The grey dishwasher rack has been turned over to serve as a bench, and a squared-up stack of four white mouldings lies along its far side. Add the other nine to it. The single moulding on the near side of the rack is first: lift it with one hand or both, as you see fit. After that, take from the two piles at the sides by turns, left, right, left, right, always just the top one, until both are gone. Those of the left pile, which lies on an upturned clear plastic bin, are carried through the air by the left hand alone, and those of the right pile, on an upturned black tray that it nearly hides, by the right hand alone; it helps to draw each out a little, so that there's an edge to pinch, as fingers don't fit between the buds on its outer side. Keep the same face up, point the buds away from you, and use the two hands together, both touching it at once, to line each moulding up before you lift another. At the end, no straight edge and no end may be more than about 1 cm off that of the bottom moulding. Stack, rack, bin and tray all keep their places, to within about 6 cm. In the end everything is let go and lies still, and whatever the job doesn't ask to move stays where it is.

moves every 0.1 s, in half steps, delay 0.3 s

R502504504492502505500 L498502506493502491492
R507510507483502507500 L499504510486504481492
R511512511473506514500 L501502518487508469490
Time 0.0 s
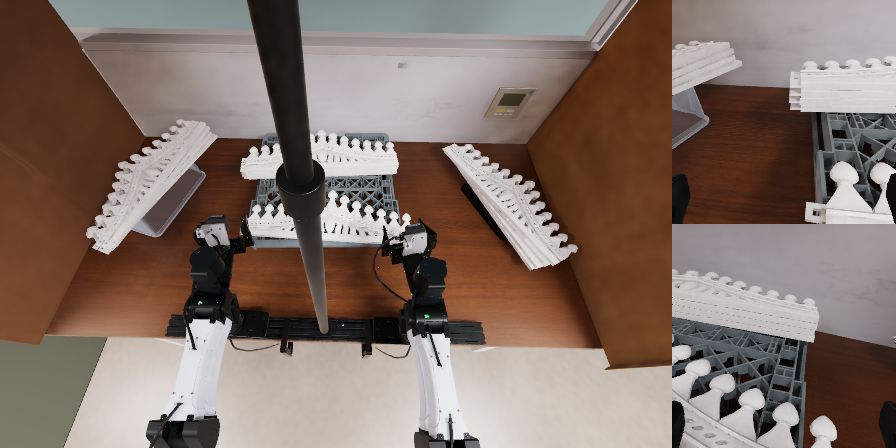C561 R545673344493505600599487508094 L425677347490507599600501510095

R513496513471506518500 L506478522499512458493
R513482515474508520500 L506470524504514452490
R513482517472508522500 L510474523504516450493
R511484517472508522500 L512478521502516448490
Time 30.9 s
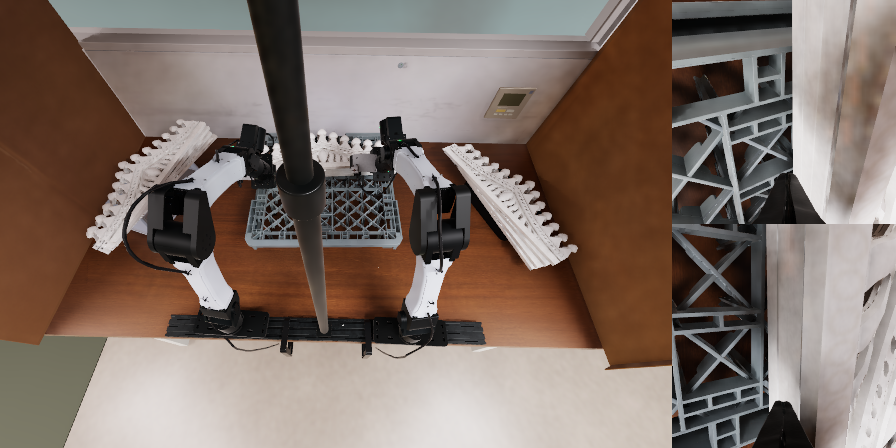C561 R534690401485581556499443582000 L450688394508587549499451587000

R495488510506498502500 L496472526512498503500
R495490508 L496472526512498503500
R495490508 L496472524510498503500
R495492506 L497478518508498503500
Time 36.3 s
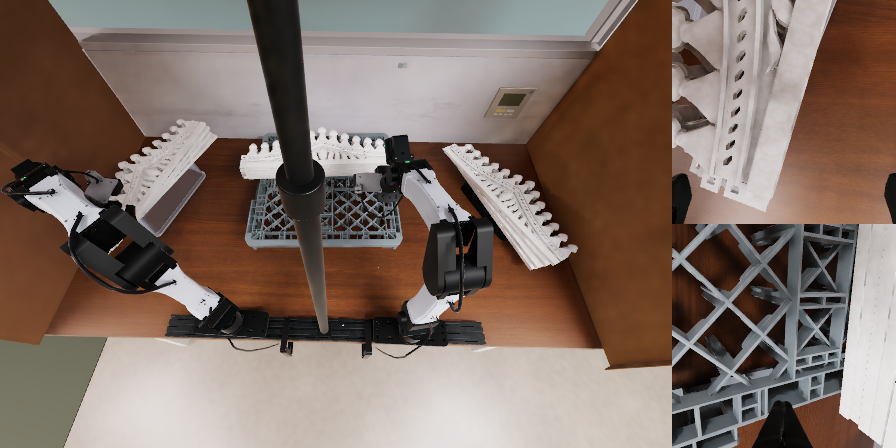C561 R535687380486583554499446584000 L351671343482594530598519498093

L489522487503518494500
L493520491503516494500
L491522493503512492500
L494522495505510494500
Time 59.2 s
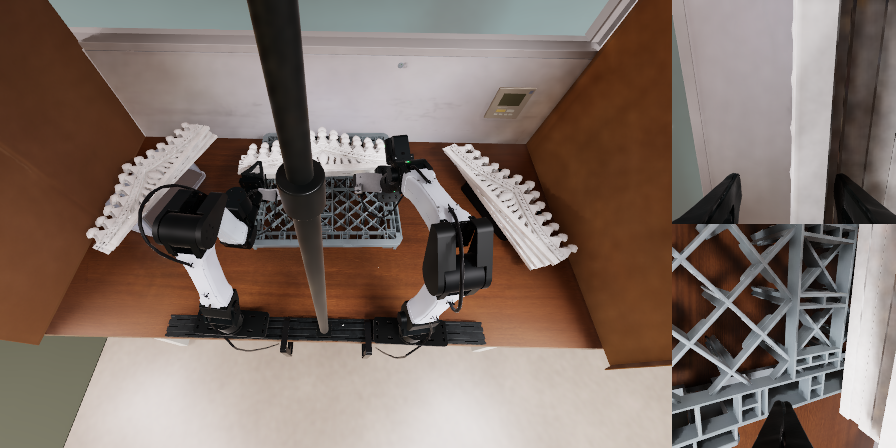C561 R535687379486583554499446584000 L443677396514497599500600503045

L500510480
L503506460
L504504446496500502500
L504486446498498500500
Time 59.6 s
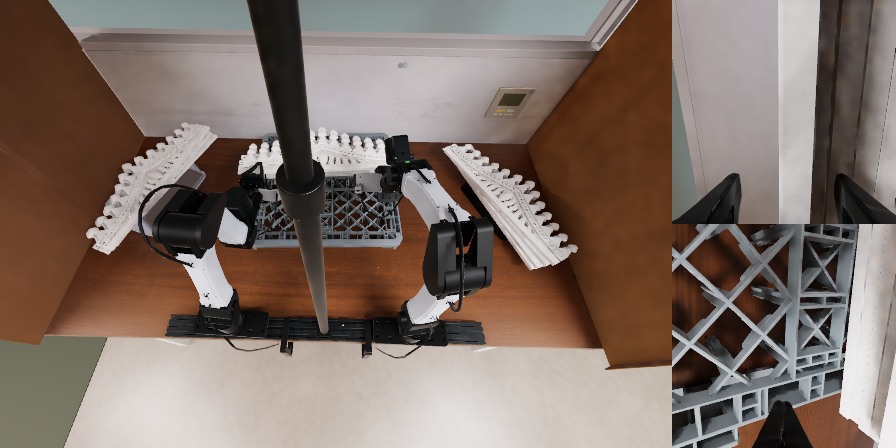C561 R535687379486583554499446584000 L443679396514499599500600501045

L503476464486498501495
L504484480472498500495
L501472490472498498494
L502456502478496496500
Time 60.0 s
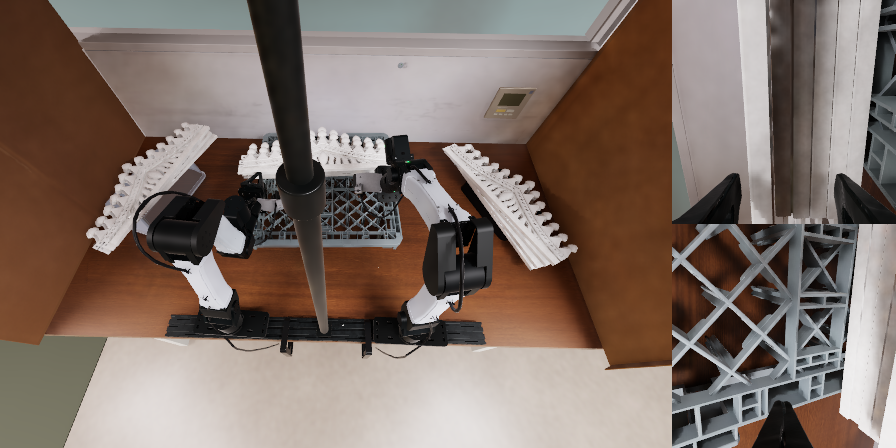C561 R535687379486583554499446584000 L443683388515508599499600492045

L503448510477496494493
L501448514477496494495
R499504510498500498500 L501448514477496494492
R499508518496500498500 L503450514477496494494
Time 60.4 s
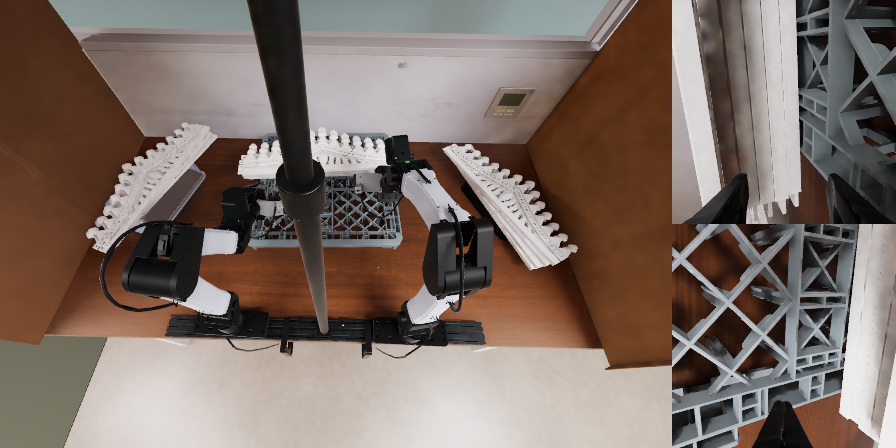C561 R535687379486583554499446584000 L443688384515536592496593464037

R499514532494500498500 L503450514475496494491
R497518542492500499500 L503450516475496494493
R498522544490500499500 L503452518475496494491
R500520546488498499500 L503464518473498494494
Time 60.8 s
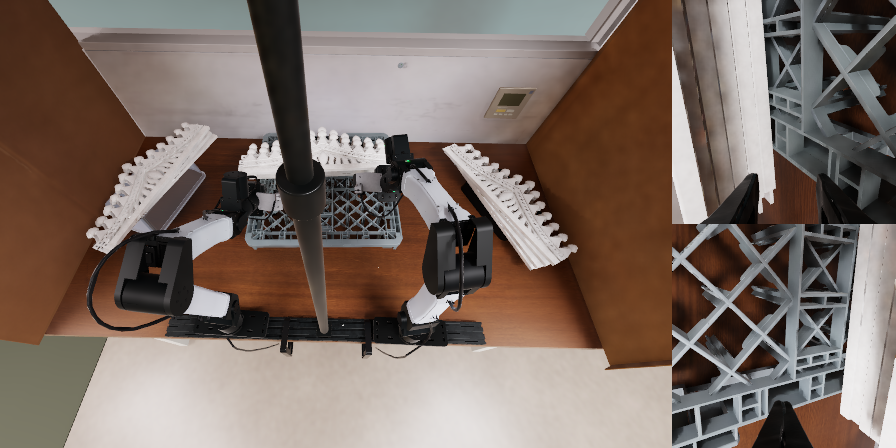C561 R535688380486584553499446584000 L443687384514558580497581442027

R500518544490498501500 L503478516467498495491
R499516542492498501500 L505482514467498495493
R500514528 L507478515467498495494
R500510520 L505478516467498495500
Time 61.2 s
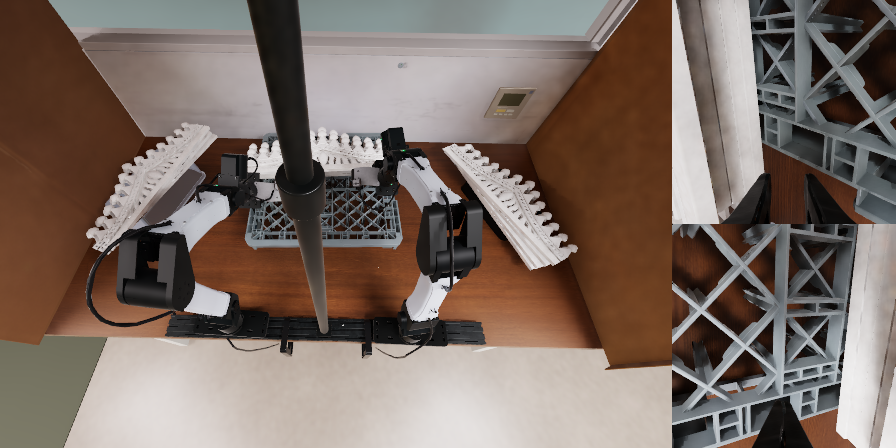C561 R535690386487587548499452588000 L443684384513575565498566425015

R501508512 L506482520479498494500
R501506510 L506486524490498495500
R501508510 L506494526496498494500
R501508510 L504498530
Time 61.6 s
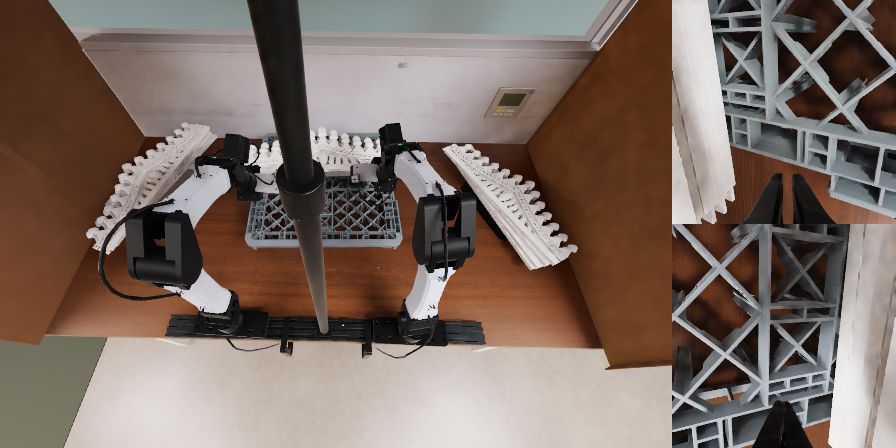C561 R534691389487588546499454589000 L443684384512588545499546411006

R501506508 L502502528
R502504504 L502498526
L504496528506500498494
L505494532508500497494
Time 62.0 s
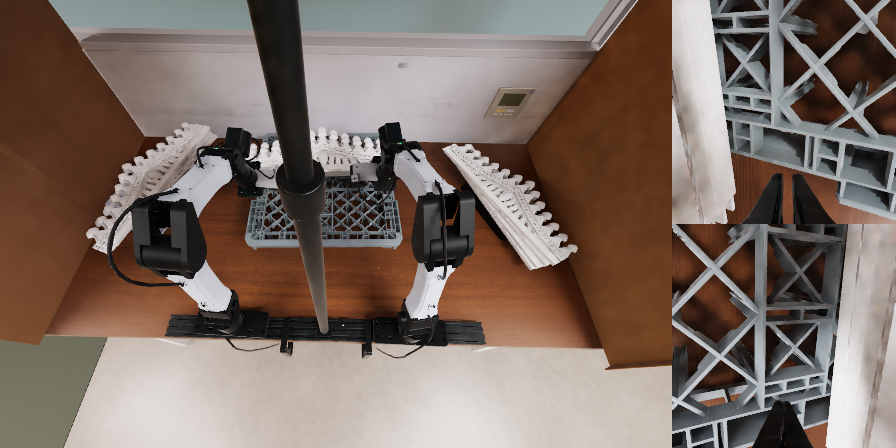C561 R534692390487588545498454589000 L443686386513590541500541409006

L505494532506500498500
L504494530
L504490526506500498500
L502488522506500498500
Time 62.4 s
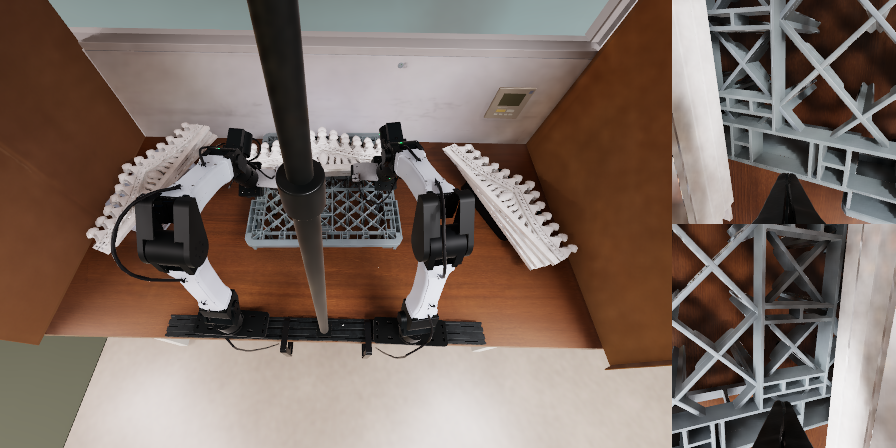C561 R534692390487588545498454589000 L443688387513591540500540408000

L502486522508500497500
L504486522508500497500
L503486518506500498500
L505488516
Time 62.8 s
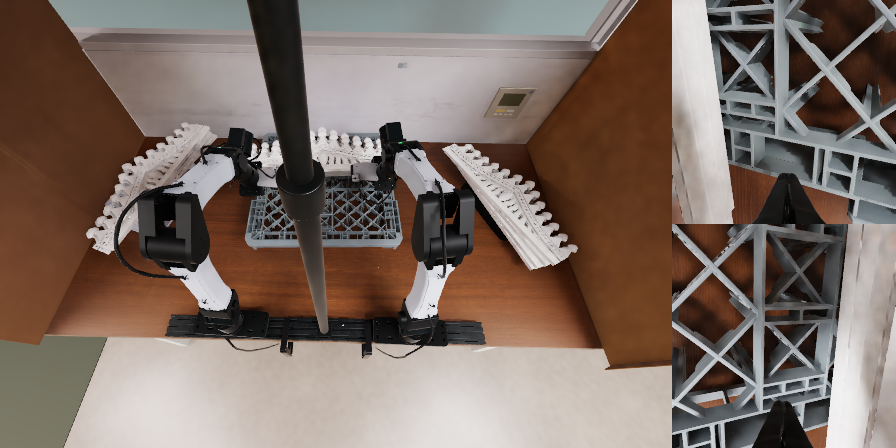C561 R534692390486588545498454589000 L443688389513591540500540408000

L503490514
L503494510
L502496504
L500498502
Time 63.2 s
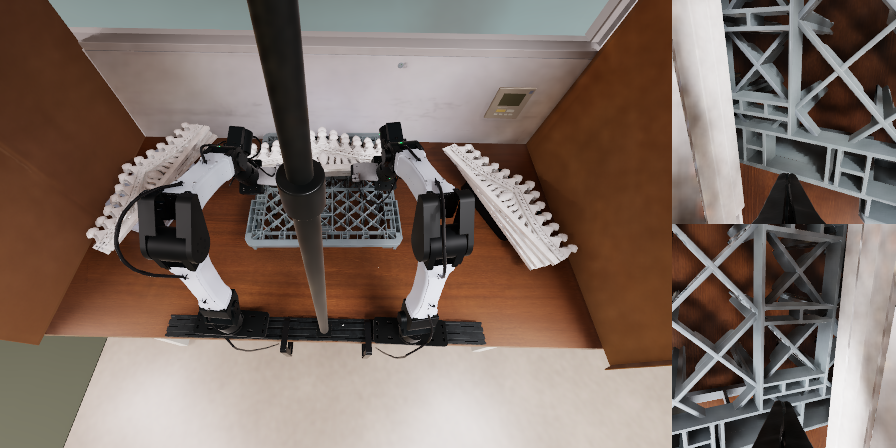C561 R534692390486588545498454589000 L443687390513590541501542409000

hold
hold
R499494508504500500500 L499492510504500502500
R497490516508500501500 L497484518508498501500
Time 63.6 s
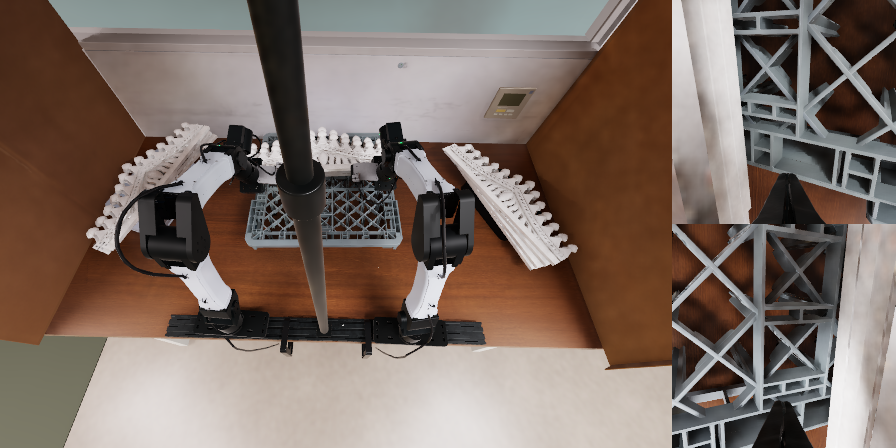C561 R534692390486588545498454589000 L443687391514590542501542409000

R496482526514500501500 L494478527512498503500
R495478535516500503500 L492476529514496505500
R493476537518500503500 L488476531515496507500
R493476535516500503500 L486476529515496509500
R494484525512500501500 L486480523511496507500
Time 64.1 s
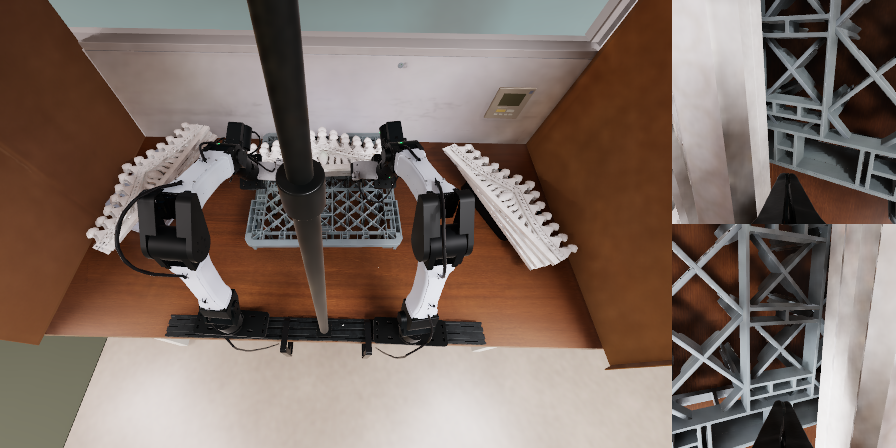C561 R534691392486586548498451587000 L444684394514587547501547412000

R494484525512500501500 L486480521511496507500
R492480531514500503500 L486480525511496509500
R494480529514500503500 L488484519509496509500
R494480527514500503500 L487490511505496508500
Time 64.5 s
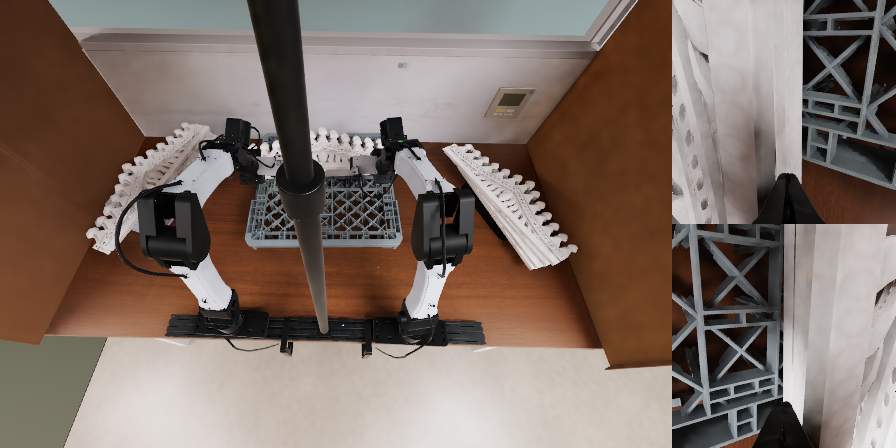C561 R533688397485582555499444583000 L443681398513584552502553415000

R494480523512500503500 L490496505502496506500
R493482519510498501500 L490498503502498506500
R495486514508498501500 L490500501500498506500
R495488512506500502500 L490500501500498506500
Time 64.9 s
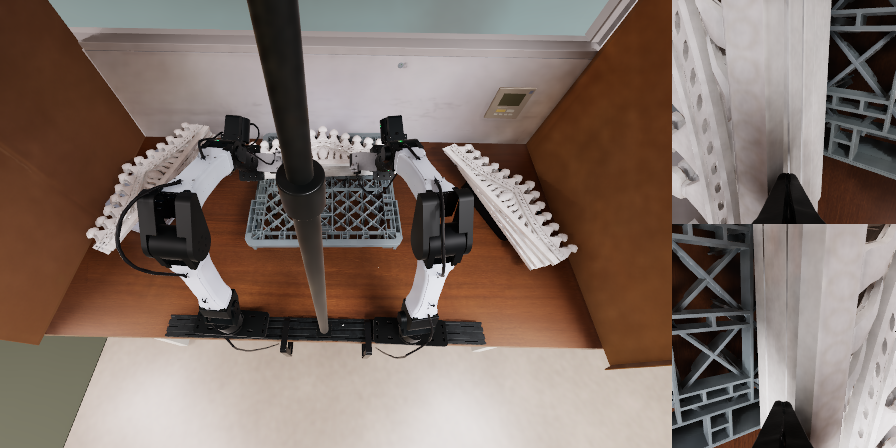C561 R533686401484579560499439580000 L443679400512582556502556417000

R495488510 L492500501
R495490508 L494500500
R497490508
R497492506
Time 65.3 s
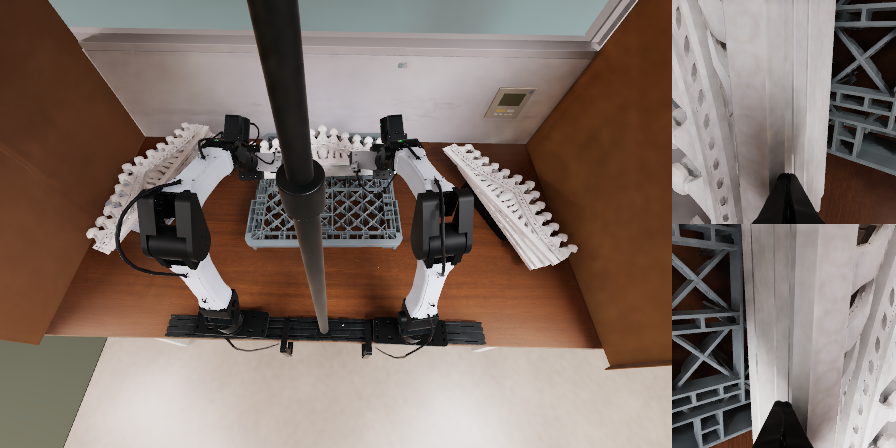C561 R533686402484578561499439579000 L442679401511582556502556417000

R496494504
R496494502
R496496500
hold
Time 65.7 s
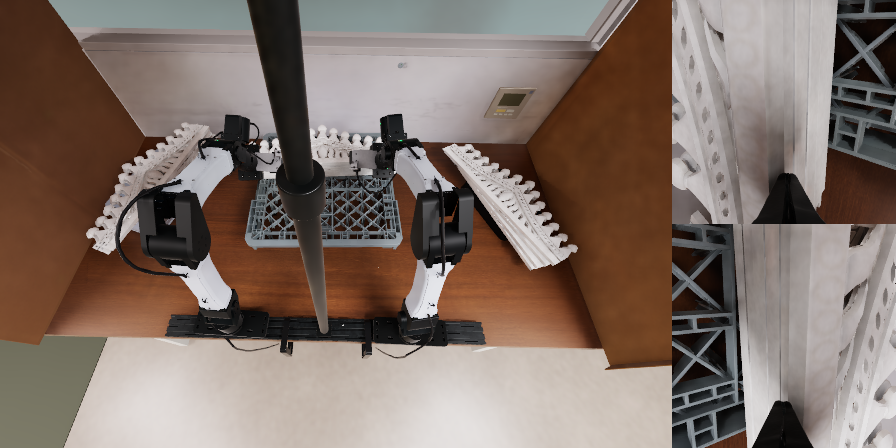C561 R533685403484577562499437578000 L442679401509582556502557418000

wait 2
R501498486 L503502486
R502500470 L502502472
R518502454502502504514 L506502449
R535502441502506506506 L510500429
R560496453505510510500 L520490430500500498500
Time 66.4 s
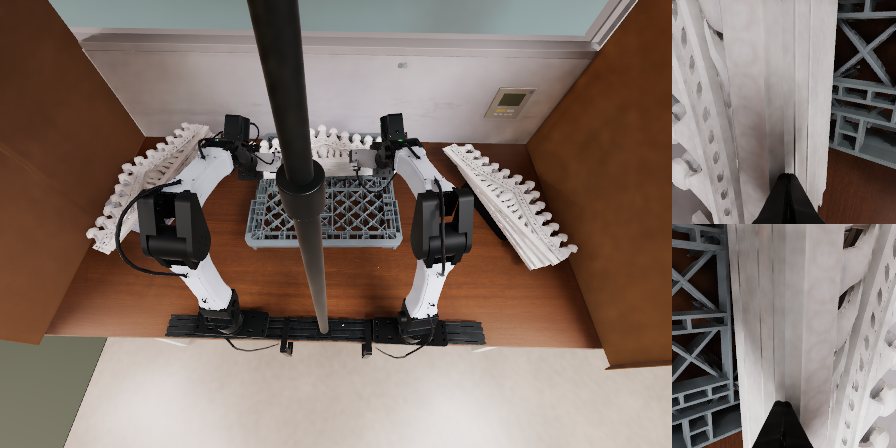C561 R533685403484576563500436577000 L441679401509582556501557418000

R584496471509514513500 L527486438
R591504479509514515505 L533496441498500496500
R586510477507512515506 L531504435494500495500
R580510475507510515506 L531506435492498495500
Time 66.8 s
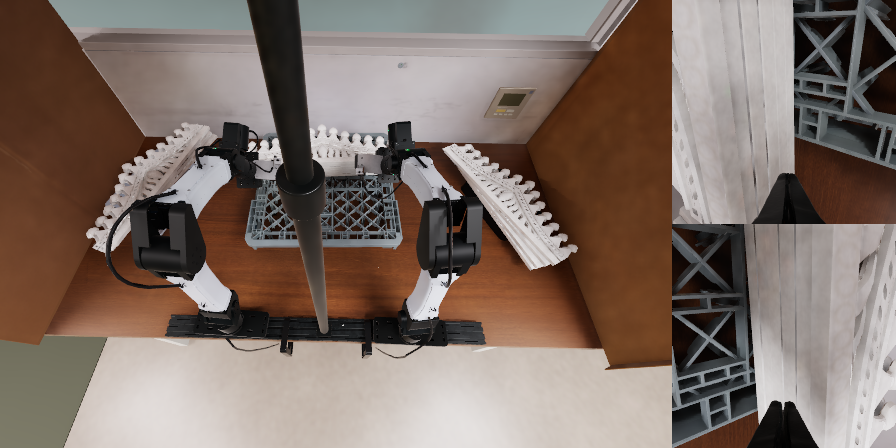C561 R538684400484573567504433574003 L442679393509582556501556417000

R578506478507508515500 L531504435494498495500
R578506478509508515500 L527504442494498495500
R576506478511508513500 L522504446494496497500
R572510476509508513500 L520506450494496497500
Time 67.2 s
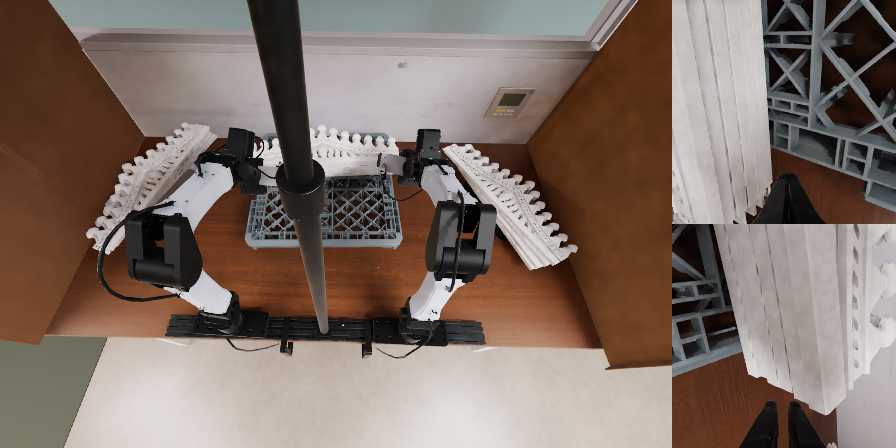C561 R554685401485566573517429568008 L447678386511583554500554416000

R572512478509506511505 L515506459496496496500
R575514480509506509505 L507506467
R573522480509504509500 L502508474
R572534478507504509500 L502508476
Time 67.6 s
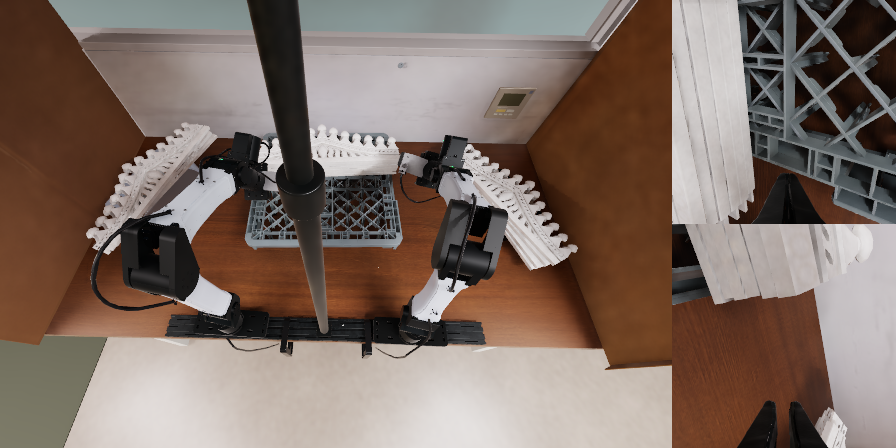C561 R569684402487558580527424559010 L450678381513584552500553415000

R572546476505504510500 L502508476
R570552476503504510500 L503502484
R568550470505504508507 L501502490
R567550464508504503507 L502502494
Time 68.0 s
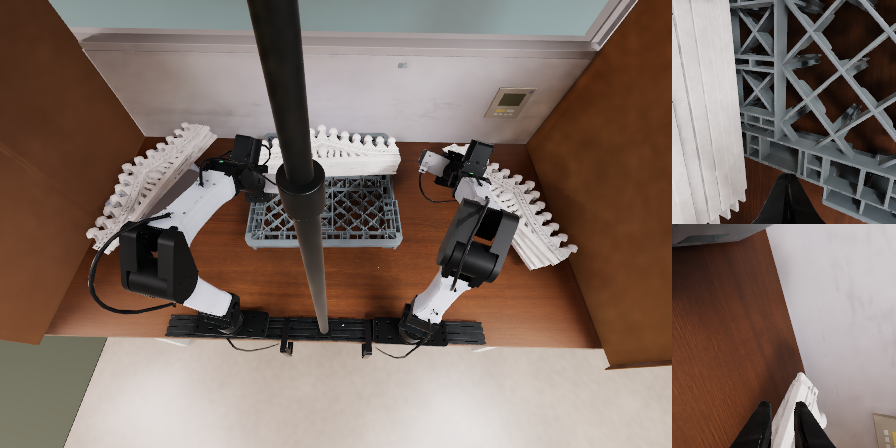C561 R584680403491548587532418548013 L451678379513585552501552415000

R563550461508504503500 L500504496
R551552440506504503500
R538552423506506503500
R529550415504504504500
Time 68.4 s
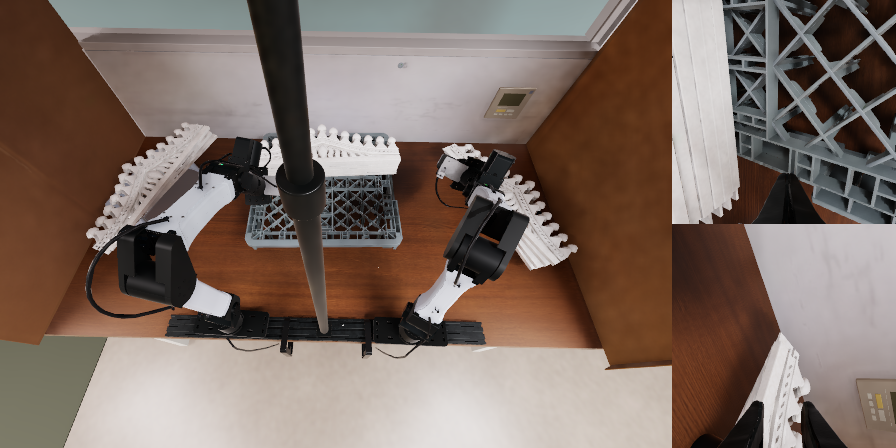C561 R599681402496538592534414537020 L451678377513585552503552414000

R525536410506504502506
R523518410510504499506
R521510408512504497500
R519508408512504497500
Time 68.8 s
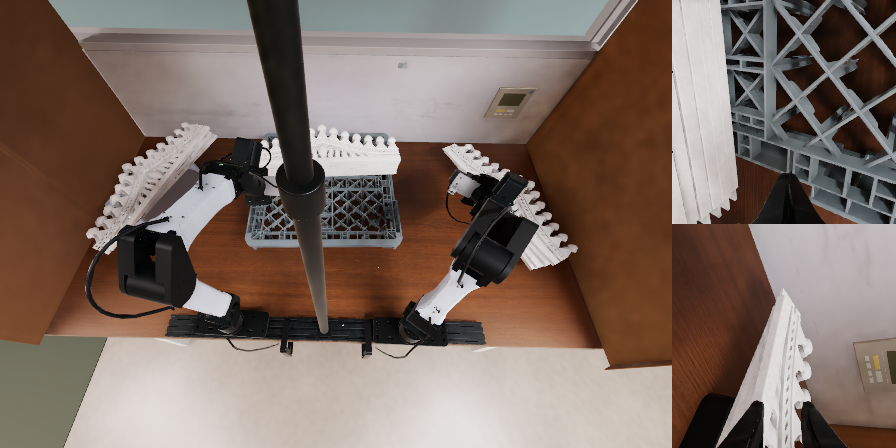C561 R609687392501532595536411529021 L451679377513585552503552414000

R516510406510504497500
R517512408510504497500
R517510410510504497505
R515512410510504497506
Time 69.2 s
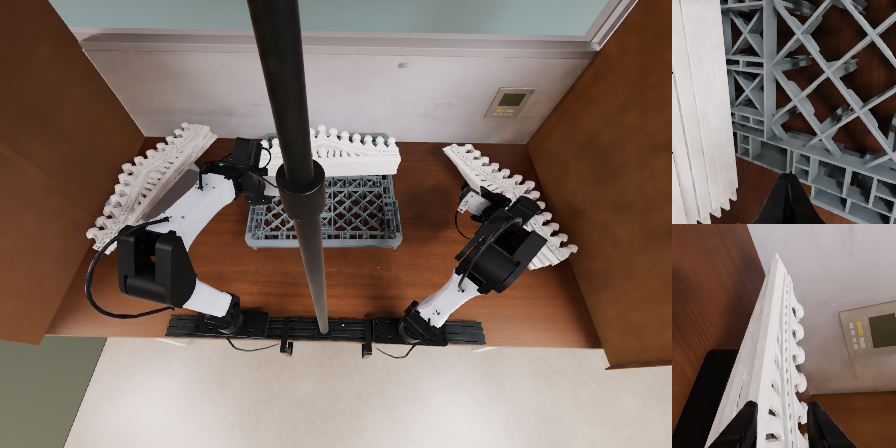C561 R616689380507524597535409520025 L451679377513585551503552414000

R513514411508504499500
R513518413508504499500
R513520413508504499500
R511528415506502502500
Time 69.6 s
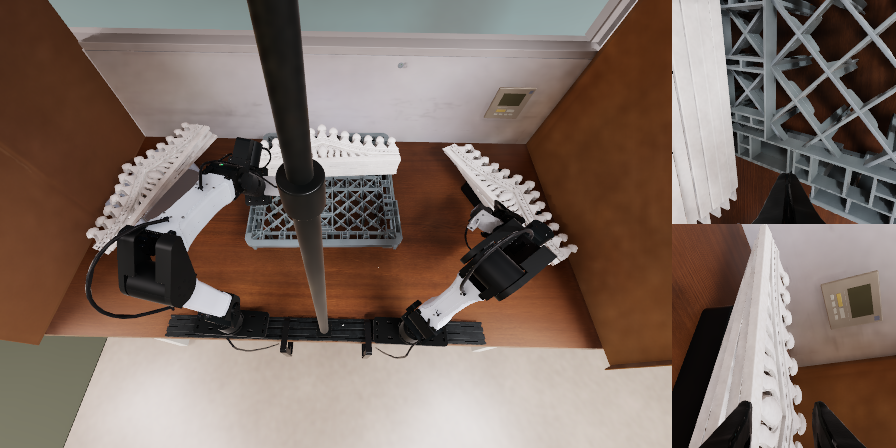C561 R623689366513516598533406511030 L451679377513585551503552414000

R511540415504502504505
R509542415504502504505
R509538417504502504500
R507538419504502502500
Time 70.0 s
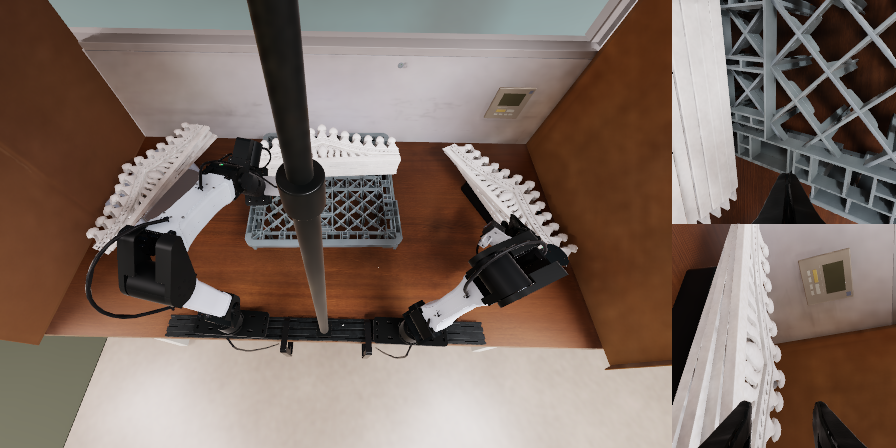C561 R630687353519507598527404502032 L451679377513585551503552414000

R509536419504502500500
R510536421504502500500
R512534421502504498507
R514530423502504494507
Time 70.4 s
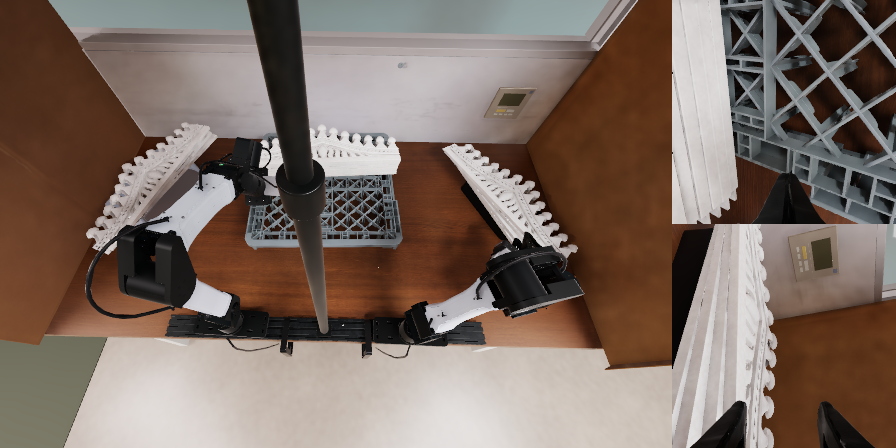C561 R637689340523502597522403497035 L451679377513585551503552414000

R520524424503504488500
R524522424501504486500
R524526424501506488500
R524524426499506484500
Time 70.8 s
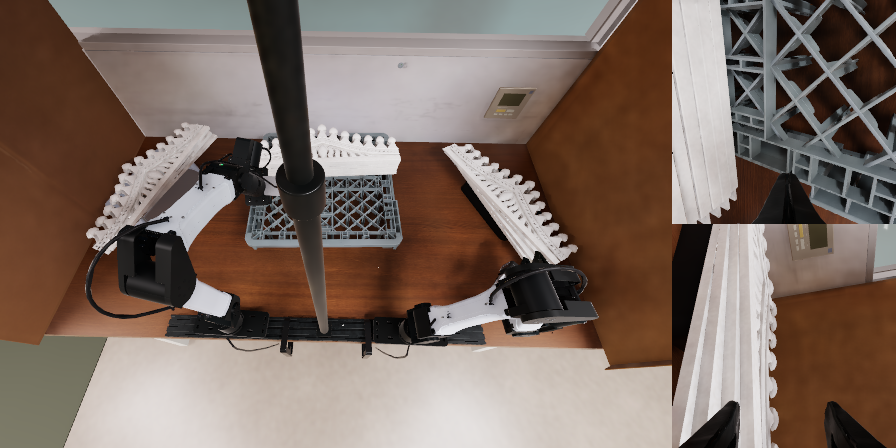C561 R642693326528498596517402494042 L451679377513585551503552414000

R530532447499506490500
R536534471500504494500
R543536507
R545536530
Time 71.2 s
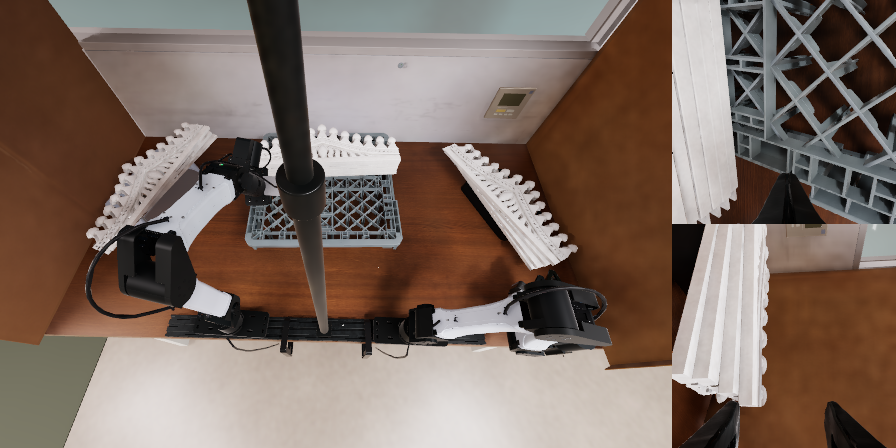C561 R649695314532495595504400493042 L451679377513585551503552414000

R530526528500504506500
R527524536501504508500
R533522531501508508500
R533524531501508508500
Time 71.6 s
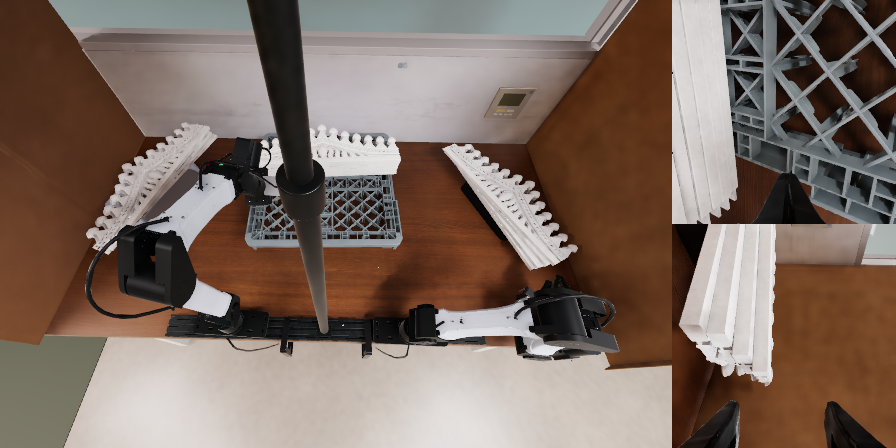C561 R656699314530494595498400494042 L451679377513585551503552414000

R528520528501508508500
R526518524501508508500
R524514520501508508500
R520516518501508508500
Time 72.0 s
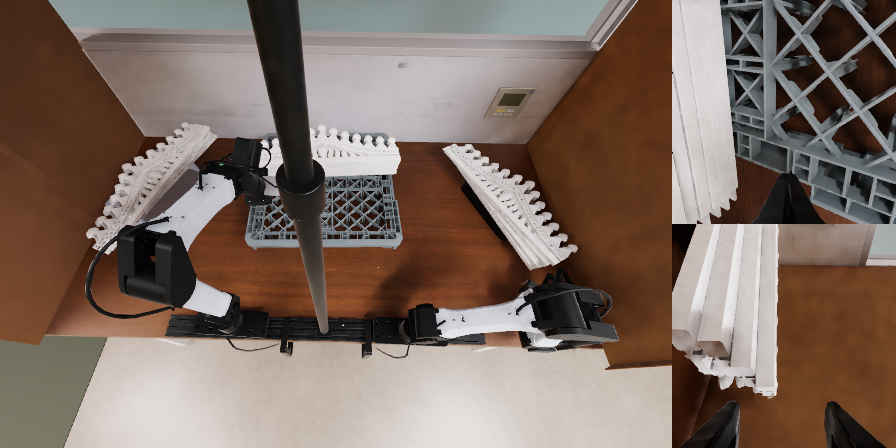C561 R660701319529493595499400494042 L451679377513585551503552414000

R513516513501508508500
R513518511501506510500
R513518513501506510500
R515516515501506510500
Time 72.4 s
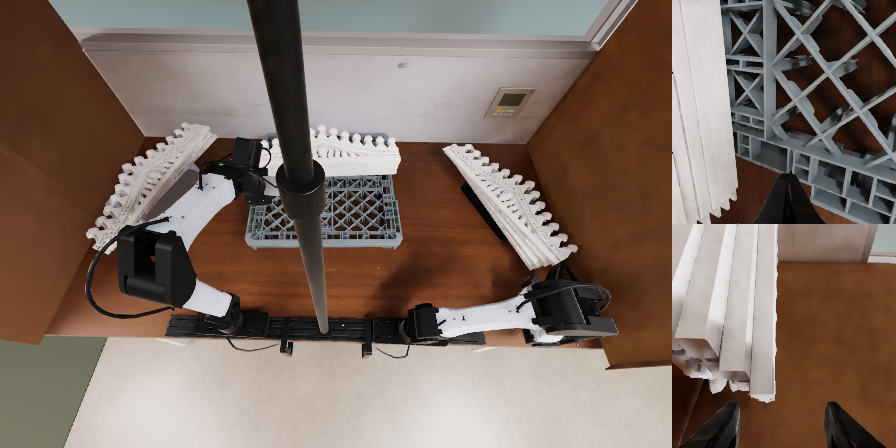C561 R663700322530493595498400494042 L451679377513585551503552414000

R513518515501506510500
R509518511501506510500
R506518505501506510500
R504518504501506512500
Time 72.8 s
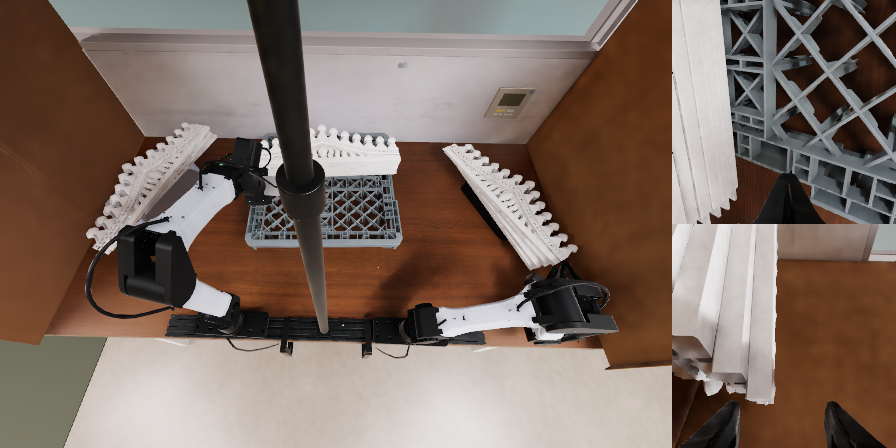C561 R665700324530493595497400493042 L451679377513585551503552414000

R502518504501506512500
R502518504501506512500
R502518504501506512500
R500516504501504510500
R498512502498504506500
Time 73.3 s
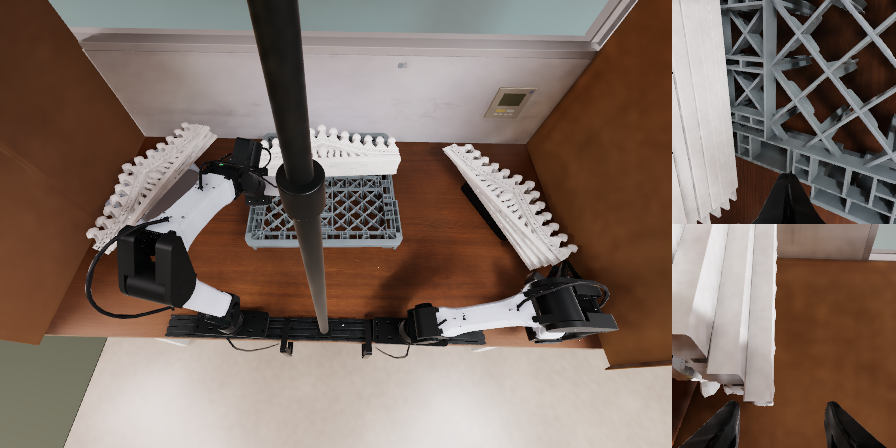C561 R666700324531493595497400493042 L451679377513585551503552414000

R496510500
R494504500
R494500500
R496498500
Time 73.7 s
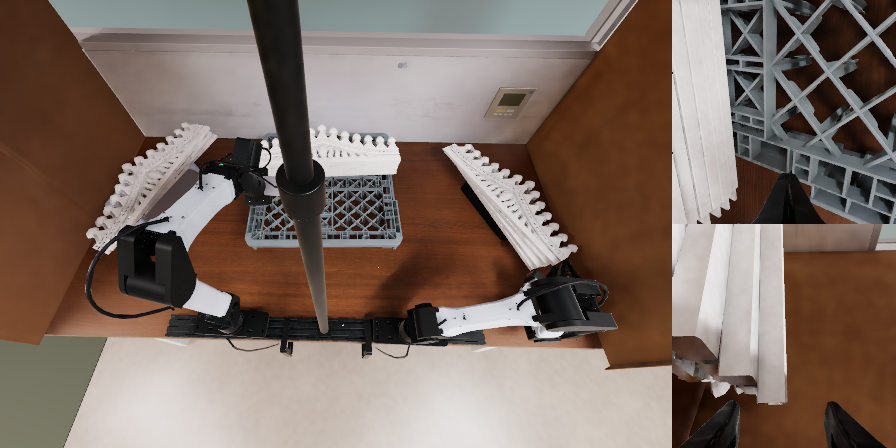C561 R667702325533494594502400493042 L451679377513585551503552414000

R498496500
R498496500
R498496500
R498494500
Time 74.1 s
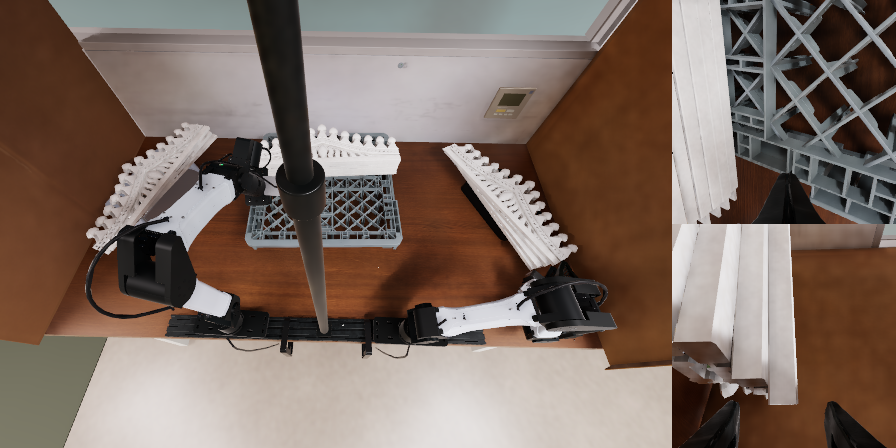C561 R666703325534495594503400494042 L451679377513585551503552414000

R500494500
R500494500
R500494500
R500494500
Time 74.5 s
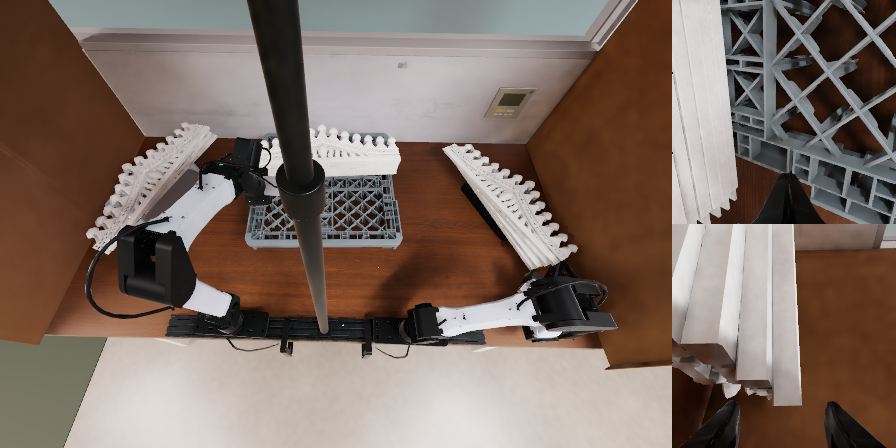C561 R666704325534495594502400494042 L451679377513585551503552414000

R500492506
R503490510502498498500
R503490510
R504492506
R506492502
R506492500
R506492500
R506492500
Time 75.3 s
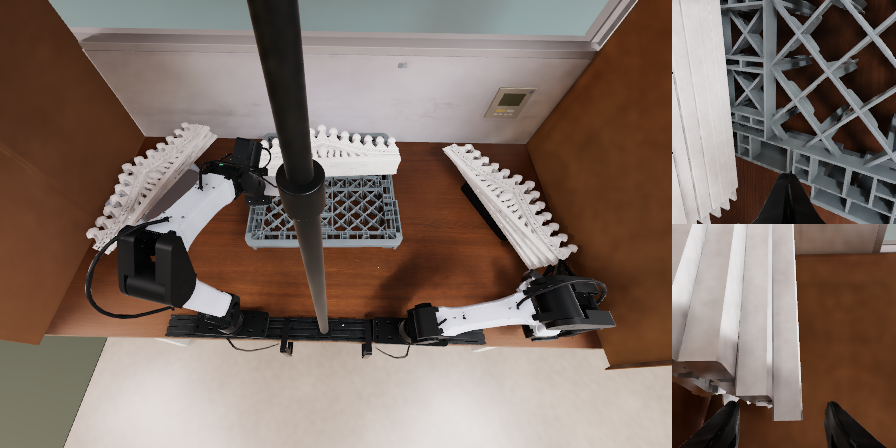C561 R666704326533495594502400494042 L451679377513585551503552414000

R506494500
R506496500
R506496500
R504498500
hold
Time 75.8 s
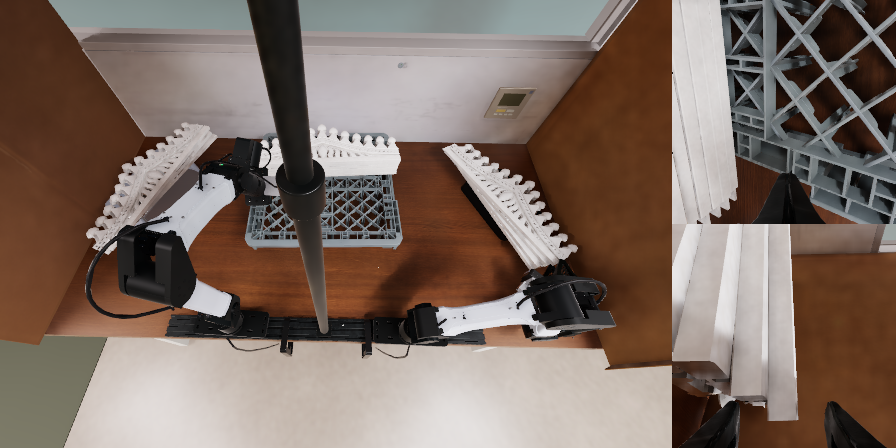C561 R666703326533494594502400493042 L451679377513585551503552414000

hold
hold
R502502500500500500467
R500502500500500502467
R500502500500500502485
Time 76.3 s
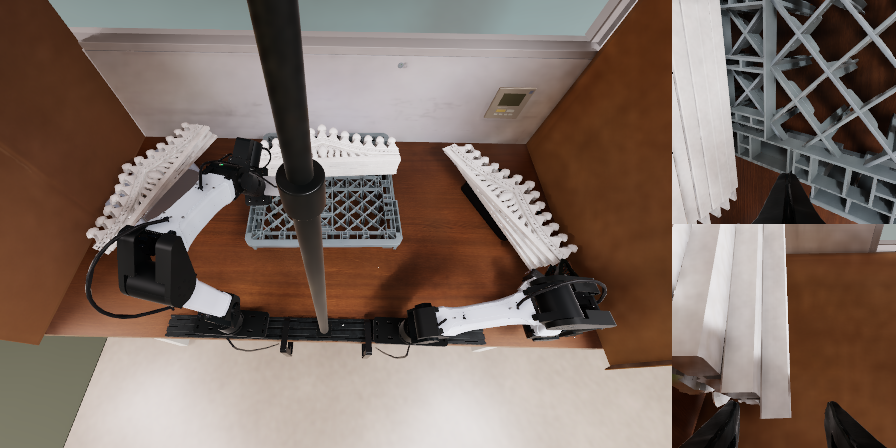C561 R666702326533494594501400493042 L451679377513585551502552414000

hold
hold
hold
R500482500496500500490
